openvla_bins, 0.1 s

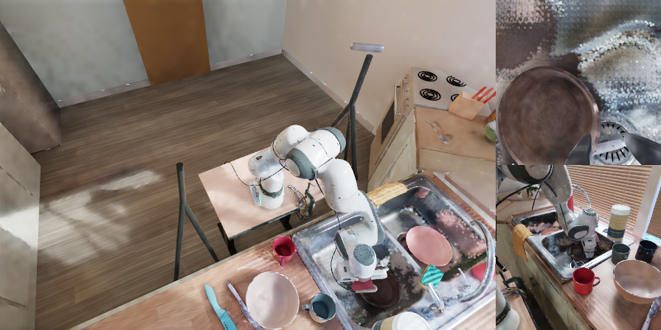R 482 513 1151, 26 61 75, -97 17 19, 40. Camera 1124, 0 -64 -77

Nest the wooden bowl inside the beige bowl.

129 130 131 128 128 128 127
